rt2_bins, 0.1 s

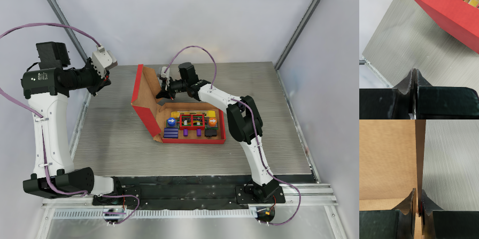R 446 135 133, 8 95 -30, 100 -8 1, 2. L 340 284 352, 65 -49 -58, -74 -58 -34, 0. Camera -112 24 853, 50 1 -87, -1 -100 -2

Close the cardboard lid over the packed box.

0 127 128 126 127 129 128 255 128 127 120 118 134 119 255
